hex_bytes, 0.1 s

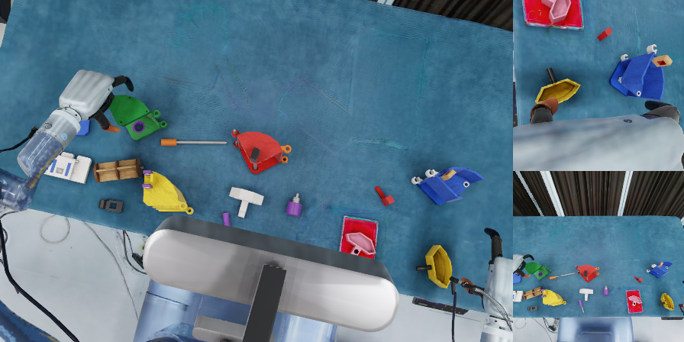R 435 931 -1, -17 85 50, 24 -45 86, 102, tips -1 74 136, -7 164 134, -13 79 74, -29 85 66, -47 88 59. L -293 966 318, 48 87 -13, 29 -1 96, 86, tips 2 80 133, 12 158 135, 23 76 91, 36 81 76, 55 87 71. Camera 1103, 0 98 18, 100 0 0

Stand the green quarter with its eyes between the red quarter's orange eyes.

80080080080080080000080080080080080080080080080080080080080080080080B7FC81F800800800320800800800800800800800800800800800800800800800
